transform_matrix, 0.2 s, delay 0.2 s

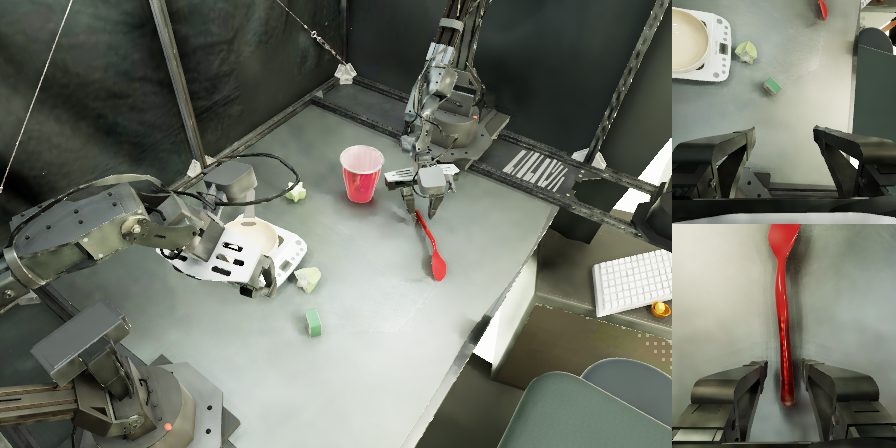R -91 -179 23, -29 22 -93, 70 71 -6, 29. L -60 281 241, -15 -48 -86, -96 -13 24, 54. Camera -383 514 751, 42 -55 -72, -79 -61 0
right matrix: -0.646 0.705 -0.294 -0.091 0.672 0.707 0.219 -0.179 0.362 -0.056 -0.931 0.023; gripper: 0.029
left matrix: 0.225 -0.962 -0.152 -0.060 -0.867 -0.127 -0.481 0.281 0.444 0.240 -0.863 0.241; gripper: 0.054

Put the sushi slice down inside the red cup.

right matrix: -0.657 0.688 -0.308 -0.085 0.647 0.724 0.238 -0.131 0.387 -0.044 -0.921 0.073; gripper: 0.046
left matrix: 0.225 -0.963 -0.151 -0.060 -0.867 -0.127 -0.481 0.281 0.444 0.239 -0.863 0.241
